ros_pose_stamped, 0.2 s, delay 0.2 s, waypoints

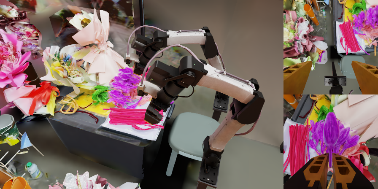R 484 -55 202, 50 8 -86, 37 -92 13, 7. L 273 276 314, 46 -1 -89, 2 -100 2, 94. Camera 99 824 931, 27 -68 -68, -93 -36 -1
right_pose: {position: {x: 0.4844, y: -0.0550, z: 0.2022}, orientation: {x: 0.944, y: 0.199, z: 0.262, w: 0.012}}
right_gripper: {position: 0.0066}
left_pose: {position: {x: 0.2726, y: 0.2758, z: 0.3142}, orientation: {x: 0.971, y: 0.011, z: 0.238, w: 0.006}}
left_gripper: {position: 0.0940}

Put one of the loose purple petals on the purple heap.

right_pose: {position: {x: 0.5038, y: -0.0685, z: 0.1989}, orientation: {x: 0.942, y: 0.197, z: 0.272, w: 0.015}}
right_gripper: {position: 0.0000}
left_pose: {position: {x: 0.2726, y: 0.2757, z: 0.3143}, orientation: {x: 0.971, y: 0.011, z: 0.238, w: 0.006}}
